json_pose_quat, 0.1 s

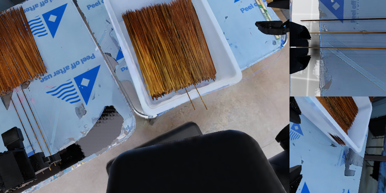R 370 -546 187, 70 40 -59, 48 -88 -4, 82. L 236 375 27, -2 -1 -100, 5 -100 1, 2. Camera 166 13 823, 18 -9 -98, -44 -90 0
{"right": {"position": [0.370, -0.546, 0.187], "rotation": [0.126, -0.867, -0.211, -0.433], "gripper": 0.082}, "left": {"position": [0.236, 0.375, 0.027], "rotation": [0.004, 1.000, 0.025, -0.012], "gripper": 0.002}}

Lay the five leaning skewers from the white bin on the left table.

{"left": {"position": [0.232, 0.378, 0.022], "rotation": [0.004, 1.000, 0.024, -0.016], "gripper": 0.000}}
